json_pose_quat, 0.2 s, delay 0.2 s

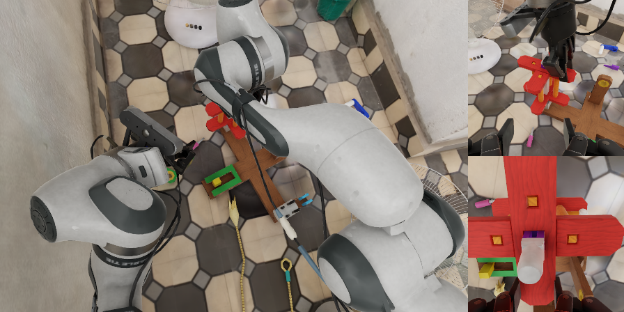R 646 -47 236, -23 -9 -97, 31 -95 2, 40. L 564 133 349, 50 -56 -66, -75 -67 0, 60. Camera 308 115 1003, 27 -14 -95, -21 -97 8
{"right": {"position": [0.646, -0.047, 0.236], "rotation": [0.028, 0.980, 0.152, -0.121], "gripper": 0.040}, "left": {"position": [0.564, 0.133, 0.349], "rotation": [0.169, 0.832, -0.372, 0.376], "gripper": 0.060}}

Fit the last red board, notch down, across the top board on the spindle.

{"right": {"position": [0.647, -0.047, 0.234], "rotation": [0.028, 0.980, 0.153, -0.121], "gripper": 0.006}, "left": {"rotation": [0.169, 0.832, -0.372, 0.375]}}
